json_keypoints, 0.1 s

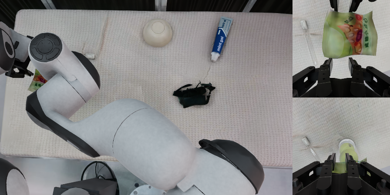R 406 331 185, 5 17 -98, -95 32 1, 22. L 433 445 187, -4 -12 -99, -98 18 2, 34. Camera 177 28 1090, 23 4 -97, 15 -99 0
{"right": {"points": [399.6, 311.2, 303.0, 425.5, 324.4, 184.7, 385.6, 337.9, 184.9]}, "left": {"points": [437.1, 458.5, 305.8, 406.2, 449.4, 187.1, 459.2, 439.8, 186.3]}}

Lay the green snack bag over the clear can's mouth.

{"right": {"points": [402.1, 313.0, 298.2, 429.7, 329.8, 180.7, 390.2, 343.1, 180.8]}, "left": {"points": [436.1, 457.7, 296.7, 406.8, 448.5, 177.6, 460.2, 439.1, 177.5]}}
